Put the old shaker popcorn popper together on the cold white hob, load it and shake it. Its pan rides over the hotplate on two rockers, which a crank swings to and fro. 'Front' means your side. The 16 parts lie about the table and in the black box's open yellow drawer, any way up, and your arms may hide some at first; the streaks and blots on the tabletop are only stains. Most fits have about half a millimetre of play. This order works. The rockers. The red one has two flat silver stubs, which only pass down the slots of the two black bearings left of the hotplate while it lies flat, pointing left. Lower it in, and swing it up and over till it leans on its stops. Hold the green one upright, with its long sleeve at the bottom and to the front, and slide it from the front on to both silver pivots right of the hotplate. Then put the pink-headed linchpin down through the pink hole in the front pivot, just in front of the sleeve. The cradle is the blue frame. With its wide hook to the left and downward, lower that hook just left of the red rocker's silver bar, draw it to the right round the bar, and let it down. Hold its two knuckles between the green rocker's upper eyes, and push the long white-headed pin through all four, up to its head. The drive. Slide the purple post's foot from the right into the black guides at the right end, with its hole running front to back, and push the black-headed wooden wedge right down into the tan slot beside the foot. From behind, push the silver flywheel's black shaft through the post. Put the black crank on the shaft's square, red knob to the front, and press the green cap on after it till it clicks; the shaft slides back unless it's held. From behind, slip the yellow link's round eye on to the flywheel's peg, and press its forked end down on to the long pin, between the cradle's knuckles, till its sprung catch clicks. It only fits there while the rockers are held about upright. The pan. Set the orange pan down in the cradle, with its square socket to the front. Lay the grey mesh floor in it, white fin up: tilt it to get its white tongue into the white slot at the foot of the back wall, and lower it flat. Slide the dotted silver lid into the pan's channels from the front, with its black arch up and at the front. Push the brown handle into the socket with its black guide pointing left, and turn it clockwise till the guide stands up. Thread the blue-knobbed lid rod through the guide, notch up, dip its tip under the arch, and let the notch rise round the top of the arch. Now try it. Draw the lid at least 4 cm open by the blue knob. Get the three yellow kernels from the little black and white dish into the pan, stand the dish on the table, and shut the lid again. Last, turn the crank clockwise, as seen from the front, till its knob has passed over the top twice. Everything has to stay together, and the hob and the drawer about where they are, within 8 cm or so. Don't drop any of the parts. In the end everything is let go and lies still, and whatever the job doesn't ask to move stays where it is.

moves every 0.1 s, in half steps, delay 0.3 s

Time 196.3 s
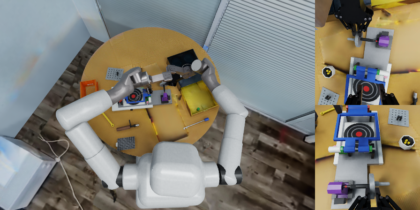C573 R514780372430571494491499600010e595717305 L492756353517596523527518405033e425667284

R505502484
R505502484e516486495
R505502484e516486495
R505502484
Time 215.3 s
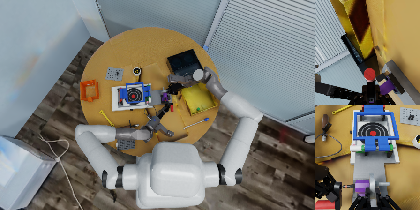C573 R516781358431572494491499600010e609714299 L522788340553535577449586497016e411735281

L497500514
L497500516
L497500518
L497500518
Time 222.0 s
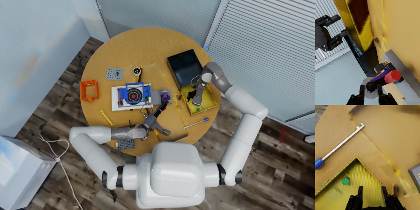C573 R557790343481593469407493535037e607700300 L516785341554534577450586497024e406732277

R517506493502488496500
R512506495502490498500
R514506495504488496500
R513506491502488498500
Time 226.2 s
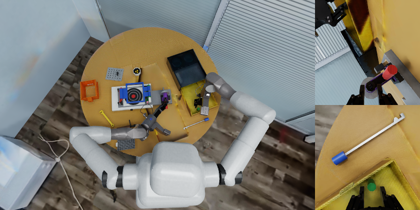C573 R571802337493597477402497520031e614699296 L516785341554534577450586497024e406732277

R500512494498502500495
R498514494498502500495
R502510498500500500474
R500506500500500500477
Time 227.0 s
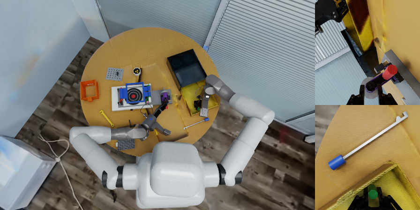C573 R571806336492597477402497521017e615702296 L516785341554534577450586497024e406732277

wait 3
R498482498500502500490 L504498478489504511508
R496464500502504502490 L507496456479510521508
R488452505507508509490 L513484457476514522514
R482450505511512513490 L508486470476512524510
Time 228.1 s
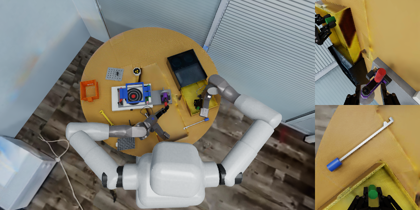C573 R568798336484597482405489528017e621698291 L516786333550560563433572484041e406722281

R464470501518522523490 L497472540484514527516
R466472500518522525490 L496470550484516525511e534466532
R466474500518520525490 L493470570488516525509e540470533
R466476500516522523490 L493472578488516527500
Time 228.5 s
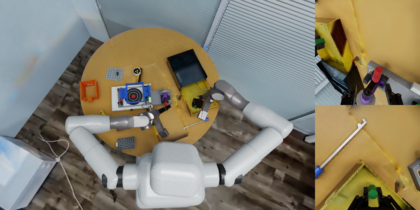C573 R561792336469595497412472538017e629698282 L516785333543576549420557481056e409714286

R480488497509512513490 L496480554495508516500
R482490497507508513490 L498482556497506512500
R478488502511514515490 L496490560493512516500
R480490499511514515490 L495484572495510516500
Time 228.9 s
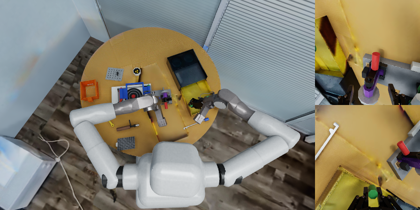C573 R554787337453587516426451547017e637701272 L514780344531589534408537486069e418706293

R474488496513516519490 L497488542497504508500
R470486500517520521490 L501494514
R466490494516520523490
R467492492514520523490
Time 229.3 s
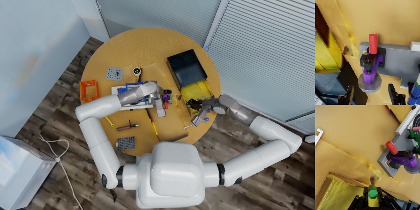C573 R549785337446580528436440549017e639703267 L513778354524593528404527491069e425703298

R467496492514520523490
R464496493516520523490
R467500492514520523490
R465502489514520523490e493532514
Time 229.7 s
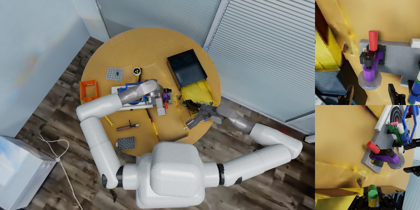C573 R543781338440565546456424548017e641706263 L513778355524593528404527491069e426703298

R463506489514520523490e488538523
R461508489514520523490 Le500488500
R461510489512518523490 Le502486500
R459510489512518523490
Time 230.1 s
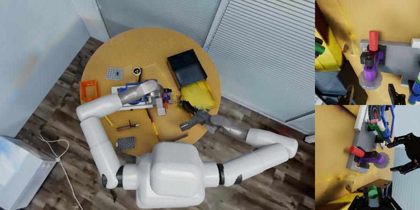C573 R537779339439546564477412542017e640711264 L513778355524593528404527492069e426703298

R460512493514520523490
R459514491514518523490
R461518491514518523490
R462518493514520523490
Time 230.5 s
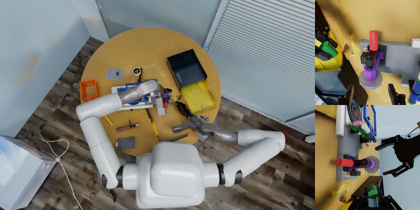C573 R530779339444527578499405532017e635721272 L513778355524593528404527492069e426701298

R462522493513520521490
R466522496511516519490
R474520496509512515490
R482518499507510513490
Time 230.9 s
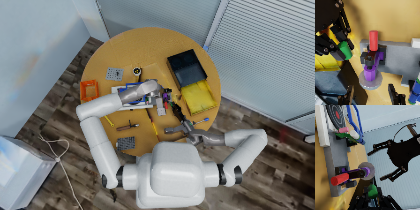C573 R524779339452510587517403520017e626735277 L513778355524593528404527492069e426701298

R484514499505508510490
R484512499505508508490e474544476
R486512501505508508490e474546470
R488516499503508508490
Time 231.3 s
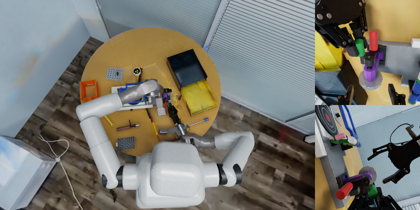C573 R519783338461497592530405510017e616749275 L513778355524593528404527492069e426701298

R490512499503506508490
R492506499
R498504502
hold
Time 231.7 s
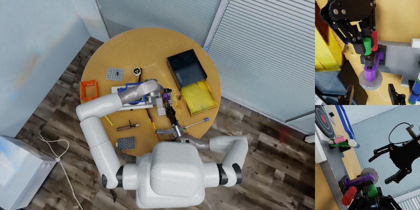C573 R517784338466491594536407504017e612757271 L513778355524593528404527492069e426701298

hold
L504506502501498514500
L506514506500496528500
L514514505500498532500
L509514509500498532500
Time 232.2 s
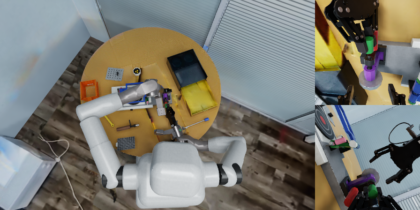C573 R516785338467490594537407503017e610758271 L513778355522594528404525491069e428701299

L507518509498498526500e579468516
L505520508499498520500e568468509
L495510514503498514500
L497510508502500506494
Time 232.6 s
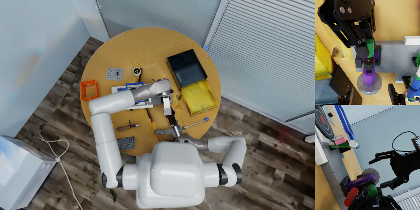C573 R516785338467490594537407503017e610758271 L515781356501596527401504489069e441698303

L498512506500500504494
L498516504e520484499
L498512502e518478497
L493506508502500504495
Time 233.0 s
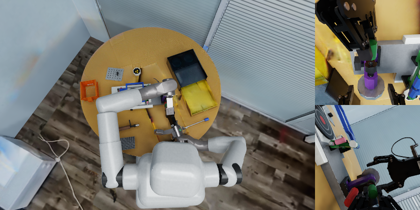C573 R516785338467490594537407503017e610758271 L515784358494596527401497488066e449695304

L495510508502500502495
L498510504500500500460
L498506500500500500460
L500502500500500500460
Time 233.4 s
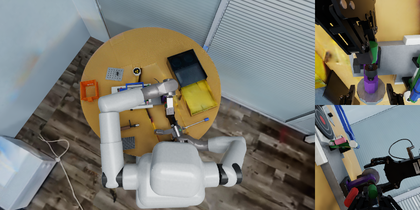C573 R516785338467490594537407503017e610758271 L515786358492596527401495488061e452693304

L500502498500500500460
L498502498500500500460
hold
hold
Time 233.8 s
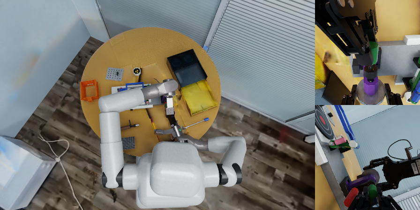C573 R516785338467490594537407503017e610758271 L515787359492596527401495488054e452693304

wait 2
R499498508
R499498514498496500490
R499498514
R503498512e505504488
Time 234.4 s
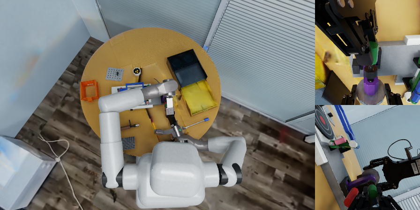C573 R516785338467490594537407503017e610758271 L515787359493596528401496488054e452693304

R501502512e501510486
R505504514
R503502516
R501500516
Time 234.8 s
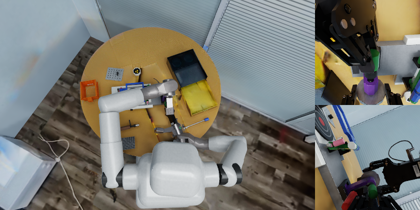C573 R515784341465491593537407505017e611757271 L514787359492596528401496488054e452693304

R501500514
R501500516 L502502496
R501500520 L502502494
R501500520e496506496 L503502492
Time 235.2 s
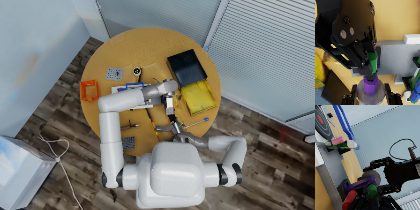C573 R516785343465491593537407505017e610758271 L514787359492596528401496488054e452693304

R503500516e498506494 L505502490
R505500512 L509502487
R507498513 L509502487
R507498513 L509502487
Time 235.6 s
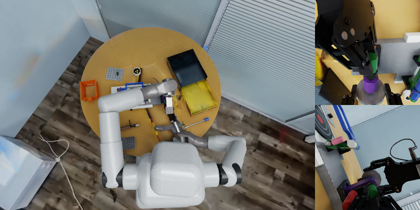C573 R515785344464491593537407505017e610758271 L513787360492595529401495487054e452693304

R507500513 L509502487
R507500513 L509502487
R507498513 L509502487
R507498513 L509502487
R507500513 L509502487
R507500511 L509502487
R507498511 L509502487
R507498513 L509502487
R507500513 L509502487
R505498514 L509502487
R503498518 L509502487
R503498520502502500490 L509502487
R500498522 L509502485
R502498522 L511504483
R502498522 L513504481494504498490
R504498522 L513504481494504498490
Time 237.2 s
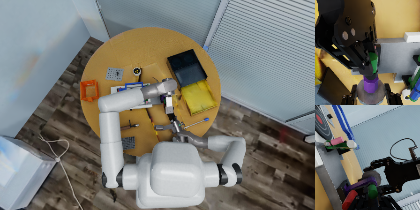C573 R514785345464490593538408505017e609759271 L513787361491595529401495486054e452693304

R505498520 L516504479494504498490
R507498519 L516504479494504498490
R507498519 L518504477494504498490
R507498519 L518504477494504498490
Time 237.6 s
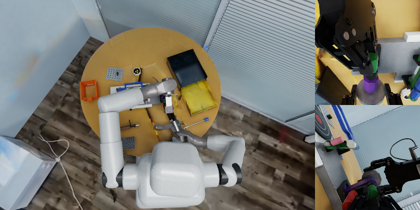C573 R514785345464490593538408505017e609759271 L512787362491595530401495486054e452693304

R507498519 L518504477494504498490
R507498519 L518504477494504498490
R507498519 L518504477494504498490
R507498519 L518504477494504498490
R507498519 L518504477494504498490
R507498519 L518504477494504498490
R507498519 L518504477494504498490
R507498519 L518504477494504498490
R505498520 L518504477494504498490
R502498524 L518504477494504498490
R500498526500500500490 L518504477494504498490
R500498528 L518504477494506498490
R502498526 L520504475494506498490
R502498524 L522504473494506498490
R504498524 L522504473494506498490
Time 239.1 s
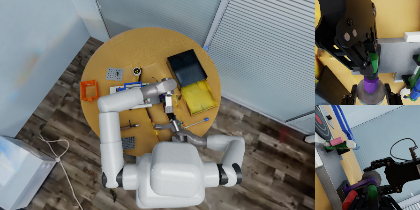C573 R513785346464490593538408505017e608759271 L512786362491595530401495485054e452693304

R504498522 L522504473494506498490
R504498522 L522504473494506498490
R505498520 L522504473494506498490
R505498520 L524504474494506498490
